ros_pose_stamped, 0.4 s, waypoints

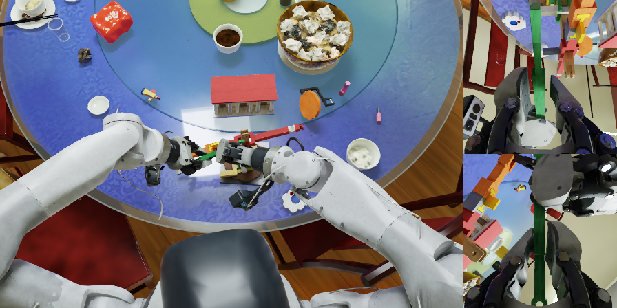R 384 13 312, 37 77 -51, -14 59 79, 12. L 377 58 272, 14 -59 -79, 98 20 3, 22. Camera 58 -22 1139, 36 1 -93, 1 -100 -1
right_pose: {position: {x: 0.3838, y: 0.0131, z: 0.3119}, orientation: {x: 0.023, y: 0.868, z: 0.451, w: 0.204}}
right_gripper: {position: 0.0120}
left_pose: {position: {x: 0.3766, y: 0.0578, z: 0.2717}, orientation: {x: 0.604, y: 0.728, z: -0.193, w: 0.259}}
left_gripper: {position: 0.0215}

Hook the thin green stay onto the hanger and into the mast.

right_pose: {position: {x: 0.3842, y: 0.0128, z: 0.3125}, orientation: {x: 0.023, y: 0.869, z: 0.451, w: 0.205}}
right_gripper: {position: 0.0269}
left_pose: {position: {x: 0.3758, y: 0.0571, z: 0.2711}, orientation: {x: 0.604, y: 0.729, z: -0.192, w: 0.259}}
left_gripper: {position: 0.0000}
